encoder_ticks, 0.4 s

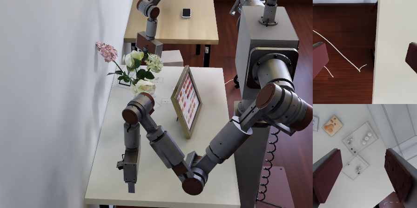R joints 22 64 -58 -87 115 41 -2, 491 -434 118, 13 0 -99, 70 -71 9, 46. L joints -122 -86 106 -110 -18 138 -25, 478 415 149, 2 -1 -100, -1 -100 1, 84. Camera 339 1498 1289, 4 -80 -59, -100 -5 0
2301,2781,1384,1061,3352,2517,2023,46,659,1066,3254,792,1843,3621,1763,84

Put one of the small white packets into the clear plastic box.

2265,2868,1352,931,3199,2454,1860,46,659,1066,3254,792,1843,3621,1763,84
